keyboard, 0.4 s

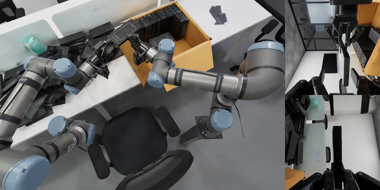R -95 702 656, -72 -1 69, 3 -100 2, 16. L -184 674 576, 53 0 85, 0 100 0, 62. Camera 1109, -1 92 38, 100 2 0

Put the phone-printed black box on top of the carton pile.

R> x1 L> a9 r9 s12 x1
